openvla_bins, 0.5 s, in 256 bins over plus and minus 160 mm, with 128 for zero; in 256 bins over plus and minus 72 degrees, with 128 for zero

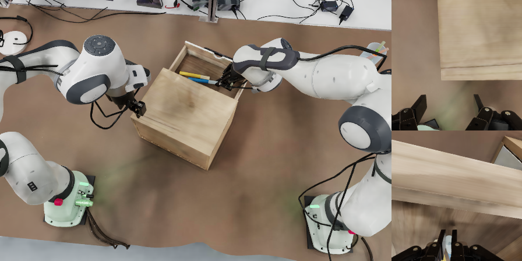R 99 -205 1186, -57 21 79, -20 90 -39, 13. L -230 -69 971, -1 38 92, 90 42 -16, 70. Camera 1164, 1 -39 -92

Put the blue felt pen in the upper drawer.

128 128 128 128 128 128 1 128 128 128 128 128 128 204
